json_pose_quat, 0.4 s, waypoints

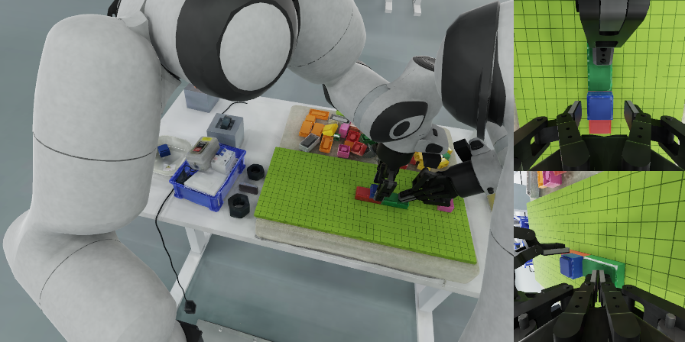R 464 -222 44, -1 72 -69, 2 -69 -72, 1. L 463 -152 57, -2 1 -100, -100 -2 2, 50. Camera -115 2 679, 65 18 -74, 26 -96 0
{"right": {"position": [0.464, -0.222, 0.044], "rotation": [0.394, -0.919, -0.009, 0.000], "gripper": 0.001}, "left": {"position": [0.463, -0.152, 0.057], "rotation": [0.004, 0.715, -0.699, -0.008], "gripper": 0.050}}

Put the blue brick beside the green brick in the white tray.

{"right": {"position": [0.463, -0.224, 0.033], "rotation": [0.381, -0.925, -0.004, 0.002], "gripper": 0.000}, "left": {"position": [0.465, -0.154, 0.051], "rotation": [0.002, 0.716, -0.698, -0.001], "gripper": 0.006}}
